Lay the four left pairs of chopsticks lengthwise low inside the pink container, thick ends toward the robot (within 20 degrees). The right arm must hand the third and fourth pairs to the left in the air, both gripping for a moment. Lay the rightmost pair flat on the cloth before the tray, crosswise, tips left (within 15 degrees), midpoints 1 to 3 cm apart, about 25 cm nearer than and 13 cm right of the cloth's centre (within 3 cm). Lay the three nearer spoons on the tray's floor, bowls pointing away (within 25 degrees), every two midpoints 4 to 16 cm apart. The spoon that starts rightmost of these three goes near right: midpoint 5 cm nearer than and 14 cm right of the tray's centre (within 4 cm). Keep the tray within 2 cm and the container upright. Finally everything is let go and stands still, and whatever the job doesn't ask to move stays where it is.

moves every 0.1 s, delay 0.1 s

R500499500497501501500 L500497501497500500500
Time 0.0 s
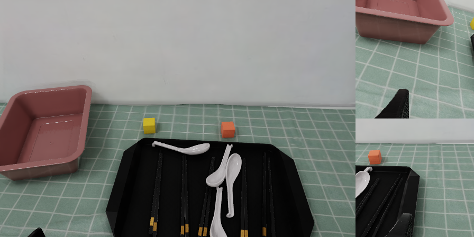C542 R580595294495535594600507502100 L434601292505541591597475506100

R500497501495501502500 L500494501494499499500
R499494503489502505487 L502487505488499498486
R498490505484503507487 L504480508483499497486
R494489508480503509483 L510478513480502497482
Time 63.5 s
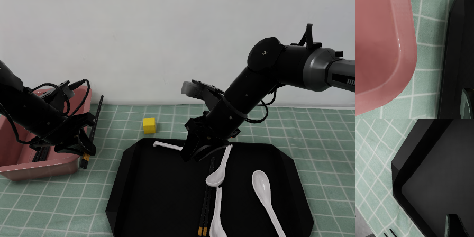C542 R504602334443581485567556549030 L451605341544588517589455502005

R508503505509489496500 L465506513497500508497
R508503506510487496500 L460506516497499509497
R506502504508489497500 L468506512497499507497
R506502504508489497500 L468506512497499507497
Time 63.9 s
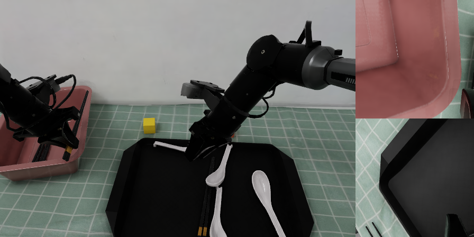C542 R506603336447584487563549560030 L440606346537591518592462504005

R506502504509488496500 L465507513497499508497
R507503505510486495500 L460507516497499509497
R506502504508489496500 L468506512497499507497
R506502504508488496505 L470514510497499508497
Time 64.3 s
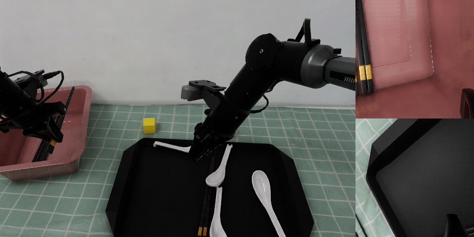C542 R508604337451586489557542571030 L429607352530594518595469505005

R507503504509486495505 L470522511497498509497
R506503504509486495500 L470525511497498509497
R507503504509485495500 L475533509497498509497
R507503505509485495500 L480539509498498510497
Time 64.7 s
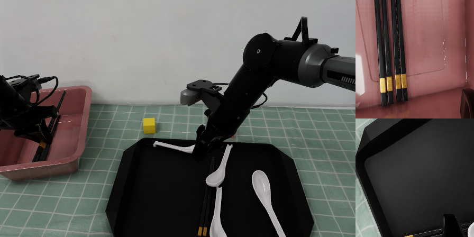C542 R510605339456589490548533581034 L421612354522596515597477507005

R507503505510484494500 L484543509499498510497
R508503506511482493500 L487544506499498509497
R509504507512480492500 L491544504498499507497
R510504508513478492500 L495533502498500505497
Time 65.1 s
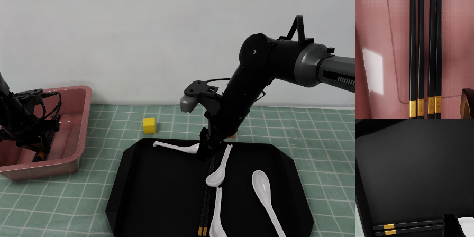C542 R512606340462592493535522591034 L415624357513598515599486510005

R510505508513478491500 L498523500499500503497
R510505508512478491505 L500513500
R509504509512478490505 L500509500
R510504509512477490500 L500507499499501501515
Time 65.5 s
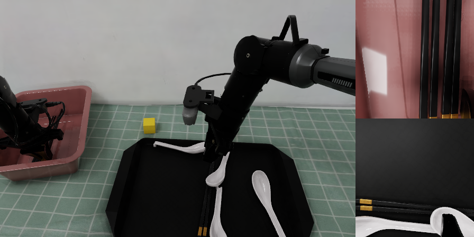C542 R515608342471596496514508599037 L414630357510598515599488510005

R510503509511477490500 L500507499498501501515
R510504509511477490500 L501507498498501501510
R510504509511477490500 L501507498
R510504510510477489500 L501505499
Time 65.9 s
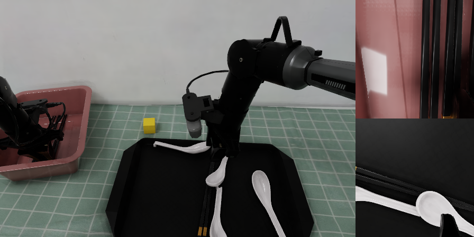C542 R518609344481598501489497599038 L414630357510598515599489510018

R510504510510477489500 L500504499
R510505511508477488506 L500503499
R509504512508477488506 L500503500
R509504511507477488500 L500503500
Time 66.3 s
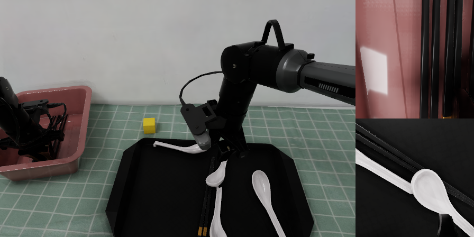C542 R520611346491599506464491593042 L414631357509599514599489509018

R510503510506477488500 L500502500
R510503510506476488500 L500502499
R510503510506476488500 L500502499
R510503511507476488500 L500502499
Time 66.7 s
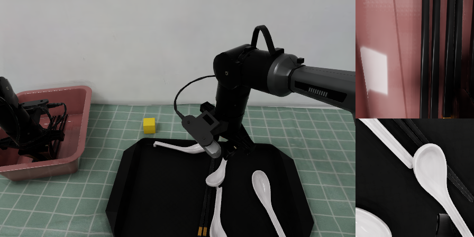C542 R523613348500599511440492580044 L414631357509599514599489509018

R510504511507477489500 L500502499
R510505510507477489505
R509504509506479490505
R507502508506483492500
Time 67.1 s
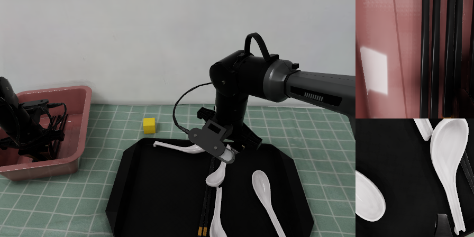C542 R526615351508598517422496562047 L414631357509599514599489509018

R507500508506484493500
R507499509506484493500
R506497509506485495500
R504496508505488496500
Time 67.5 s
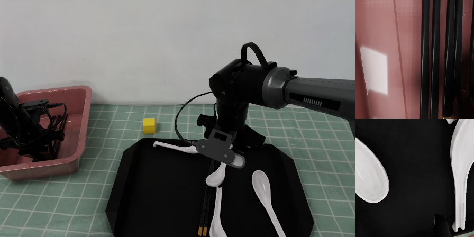C542 R528617352511597522412500548048 L414631357509599514599489509018

R503496507505490496500
R503495505504493497500
R502495504503495498500
R501494503502497499500
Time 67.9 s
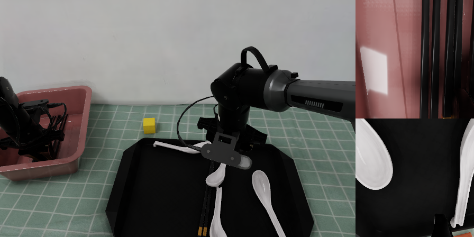C542 R529618353512596526408501539048 L414631357509599514599489509018

R501494503
R501494503
R501494503
R501495503
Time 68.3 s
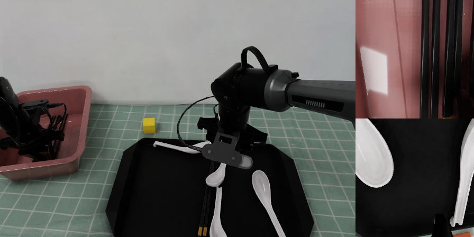C542 R529617353512596526408501538048 L414631357509599514599489509018

R500497502
R500499502
hold
hold
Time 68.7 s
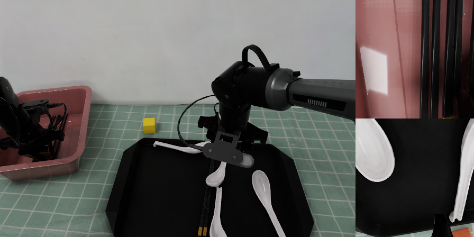C542 R529617354512595527407501537048 L414631357509599514599489509018

hold
R499506504 L501493497
R500513507 L503485495
R500524511500500500485 L509475488501501498505
R501533513500500499485 L516465483502501496505
R503534514499501499492 L519458481502502496500
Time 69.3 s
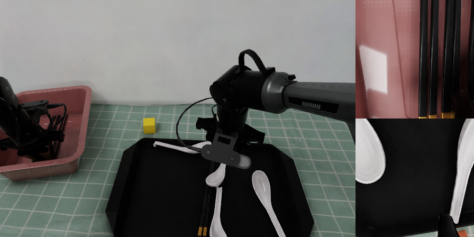C542 R528620356512595528407501536038 L415630355510599513599489509022

R504529513499502499494 L524453483505502495507
R504523511500502500495 L527452483506502494507
R503520510 L529453481506502494500
R503516508 L523460485505502495500
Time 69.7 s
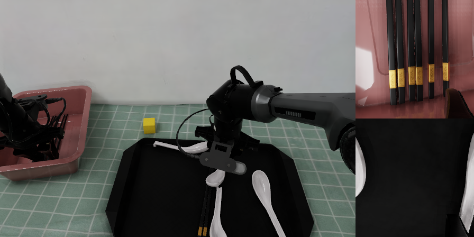C542 R529629359512595528407502535029 L422620349515598514598484508029

R504511505 L524462483505502495506
R504508504 L527462480505502494506
R504507503 L531460477505502493500
R504507503 L525466483505502494500
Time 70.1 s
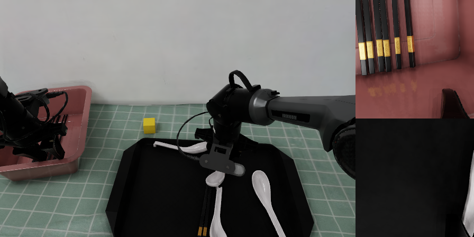C542 R529631360512595528406501535029 L429612343520597515598479506035

R504506502 L527471481505502494500
R504506501 L530475478506502494500
R503505501 L535475474506502494500
R503505501 L528477481506502495500
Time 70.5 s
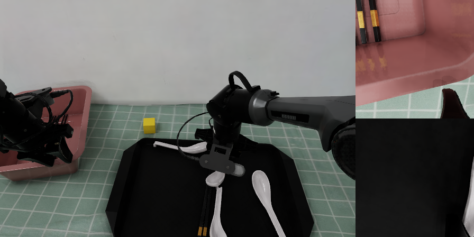C542 R529632360512595528406501535029 L438608335526595515596473503035

R503504501 L528479483507501495505
R502503501 L530480481507500494505
R502503500 L534480477508500493500
R501502500 L526481484507500494500
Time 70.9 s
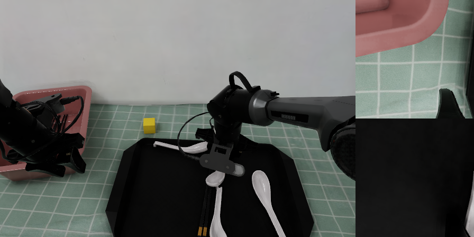C542 R529632361512595528407501537029 L447605327531594515595469499039

R501502499 L525481485507499494500
R501502499 L527481484507499494500
R501502499 L521483488507499495500
R501502499 L512484495506499497500
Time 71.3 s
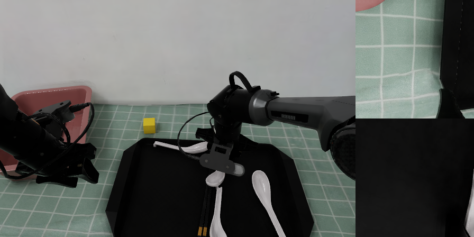C542 R529632361512595528407501537029 L455604321535592517594465497039

R501502499 L505485501505498498500
R501502499499500500471 L503485503505498498500
R501502499499500500471 L502486503505498498500
R501501498499500499486 L502486503506499498500
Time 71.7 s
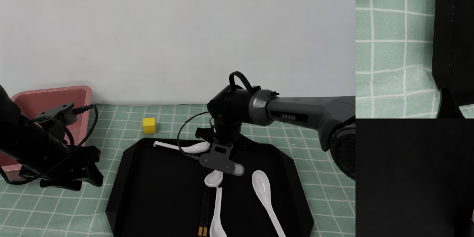C542 R529632361512595529407500537013 L457603319536592518593464497039

R501501499499500499488 L502488503505499498500
R501501499499500500488 L502493502503499499500
R501501499499500500488 L501497500
hold
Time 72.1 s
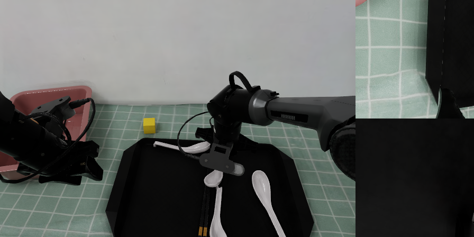C542 R529632361512595529407500537012 L457600320537590522593463497039

hold
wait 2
R501494499
R500488499500501500490
R500482499
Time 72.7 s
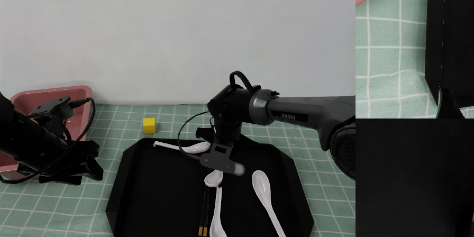C542 R529632361512595528407501537012 L458600320537590522593463497039

R498476499501502501490
R496473501502502502490
R494471503503501503490
R494472504504501503490
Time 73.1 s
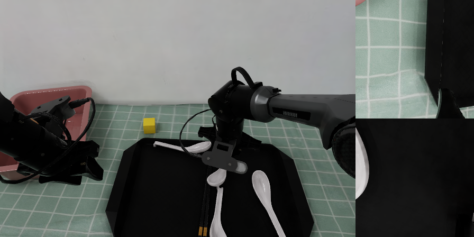C542 R531630360515596525408504539012 L458600320537590522593462497039

R494474503504501503490
R494475503503501502490
R494475503503501502490
R494474503504501503490
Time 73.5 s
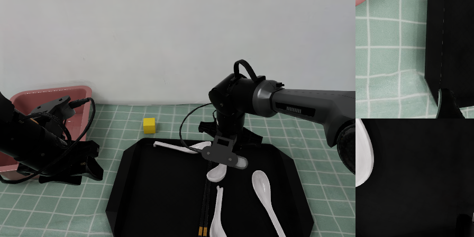C542 R531627360515596525408503540012 L458600320537590522593462497039

R494477502504500503490
R493480503504500503490
R494483502503500502490
R494485502503500502490
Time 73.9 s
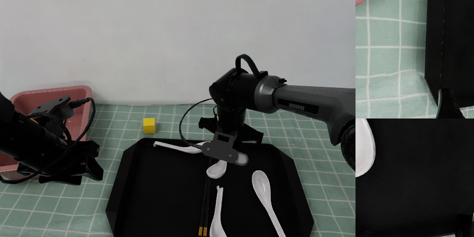C542 R531624361514596526409503541012 L458600320537590522593462497039

R494485502503500502490
R493485502503500502490
R494487502503500502490
R495491501
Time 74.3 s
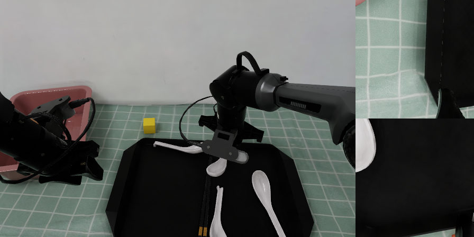C542 R531622361514595527409502541012 L458600320537590522593462497039

R497496500
R498499500
R498500500
hold
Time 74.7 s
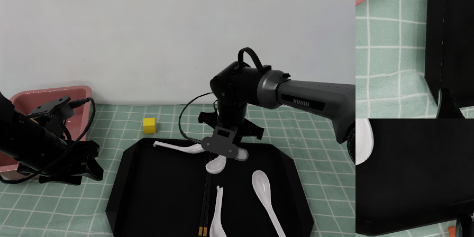C542 R530620361513595528409500541012 L458600320537590522593462497039

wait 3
R500502494497501501490
R500503487495502501490
R502505474490504502490
R504508463486505503490
R504509463486505502490
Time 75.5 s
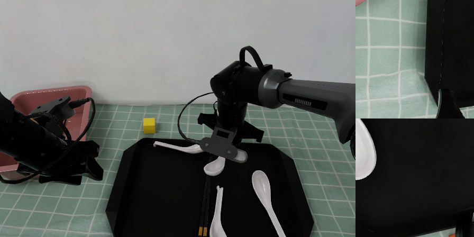C542 R529621357511597523410500544012 L458600320537590522593462497039

R503508469488504502490
R503505481493519503490
R503504489498534505490
R503503493501551506490
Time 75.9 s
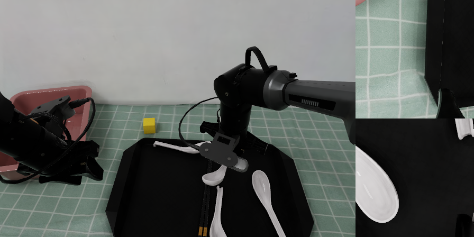C542 R529622349509599512416501555012 L458600320537590522593462497039

R503503495503561507490
R503503496504566508490
R502503496504567508490
R502502497504567508490
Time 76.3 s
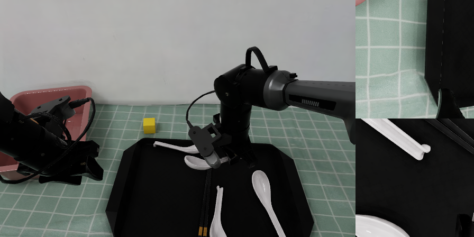C542 R530622348510599510469493595012 L458600320537590522593463497039

R502502497504567508490
R501502498505567509490
R500502499505568509490
R501502499505568509490
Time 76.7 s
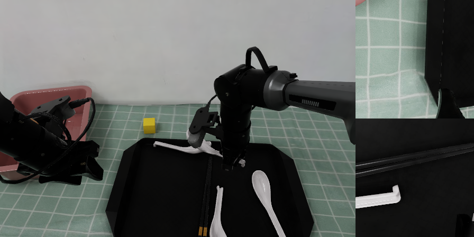C542 R530622347510599509544487589012 L458600320537590522593463497039

R500502500505568509490
R500502501505562508490
R500502502505556507490
R500503495501537505490
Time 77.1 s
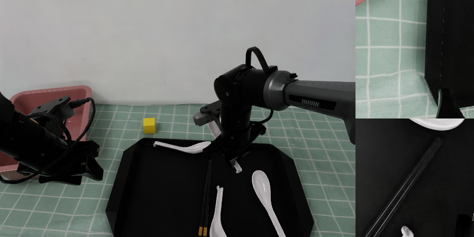C542 R530622347509599508593489534012 L458600320537590522593463497039

R500504488497520503490
R501507475491509503490
R502510462485506503490
R503509465486505503490
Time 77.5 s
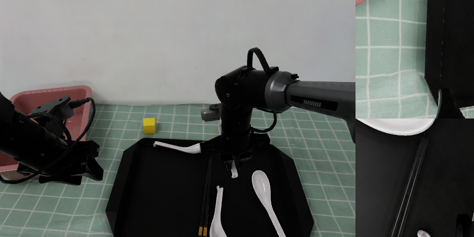C542 R529623343507600504599493509012 L458600320537590522593463497039

R505510465486505502490
R505511468487505502490
R506511471488505502490
R506510474489504501490
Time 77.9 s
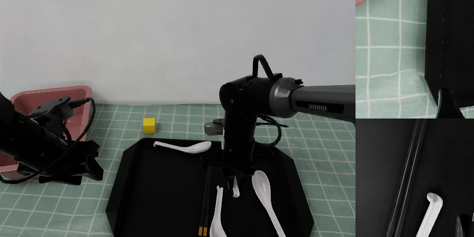C542 R529626332503599489600498504012 L458600320537590522593463497039

R506507483492503501490
R506507486494502500490
R506508488495501500490
R506508488495501500490
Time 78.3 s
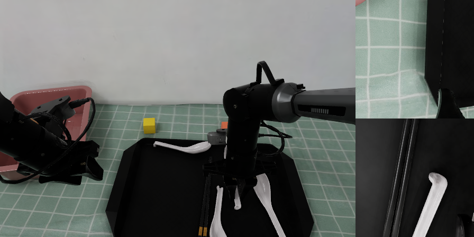C542 R529628327501598482600499500012 L458600320537590522593463497039

R505508490495501500490
R505508491496501501490
R505508492496501500490
R505510494497500500490
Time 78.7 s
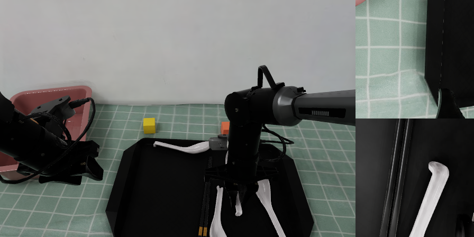C542 R530629324500597478600500499012 L458600320537590522593463497039

R504511497
R505510498
R505509498
R505508499499500499514
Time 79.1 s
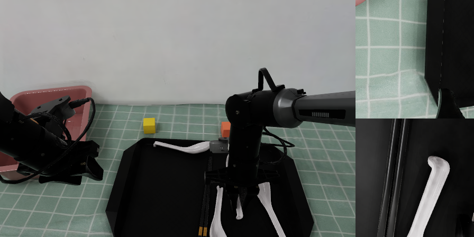C542 R530630323500597476600500499012 L458600320537590522593463497039

R505508499499500499512
R505507499498500499509
R505507499
R504506499
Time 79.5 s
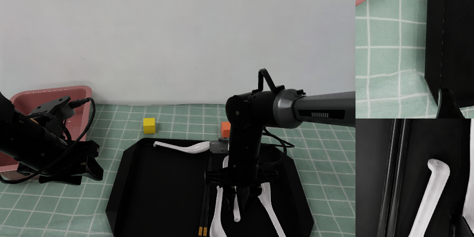C542 R530630323500597476600500499023 L458600320537590522593463497039

R502504499
R501502499
hold
hold
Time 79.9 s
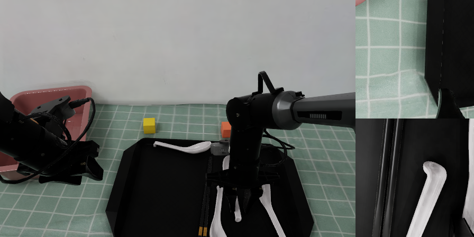C542 R531632323500597475600500499023 L458600320537590522593463497039

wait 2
R498493500502501501500
R496486501503502501500
R483474496508505500507
R469463491512509500507
R463465487513510500510
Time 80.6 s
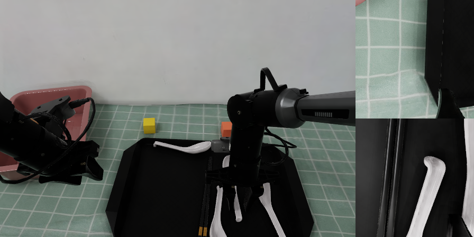C542 R529628322499598479600500495028 L458600320537590522593463497039

R466472487511509499508
R474480490509507499500
R480484493508506499500
R484486496507505499500
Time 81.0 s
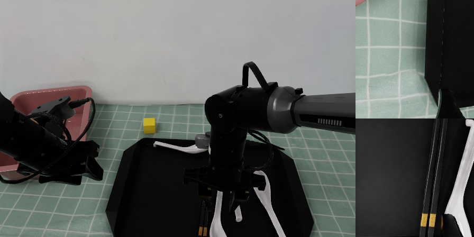C542 R518620317499599489599499487037 L458600320537590522593463497039

R488488498506504500500
R489488499505503500500
R489488499505502500500
R489488500505502500500
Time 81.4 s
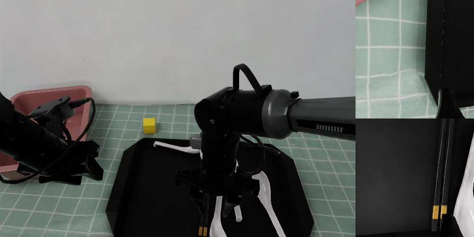C542 R515618315500600493598498482037 L458600320537590522593463497039

R489487500505502501500
R490487500505502501500
R490487499505502501500
R492489500505501500500
